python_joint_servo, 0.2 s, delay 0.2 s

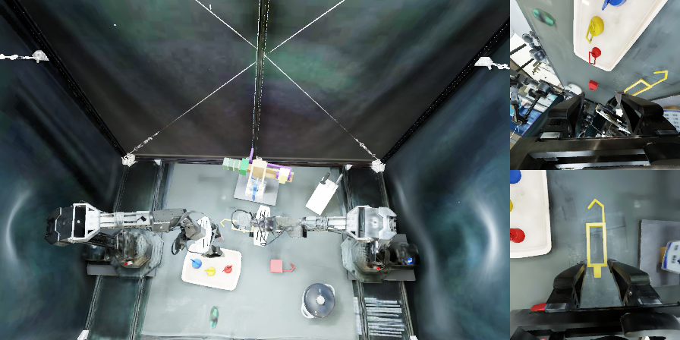R joints -10 15 19 -13 27 8, 102 6 57, 18 45 -88, 98 -15 12, 38. L joints 13 -15 41 147 -42 19, 0 112 144, -26 -51 -82, 91 15 -39, 61. Camera -205 21 1227, 44 -2 -90, 1 -100 3
right.servo_j([-0.177, 0.267, 0.329, -0.227, 0.469, 0.145])
right.gripper.move(0.038)
left.servo_j([0.234, -0.260, 0.716, 2.559, -0.736, 0.330])
left.gripper.move(0.061)

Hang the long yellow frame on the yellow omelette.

right.servo_j([-0.124, 0.176, 0.312, -0.315, 0.720, -0.010])
right.gripper.move(0.027)
left.servo_j([0.265, -0.189, 0.771, 2.201, -0.619, 0.372])
left.gripper.move(0.062)
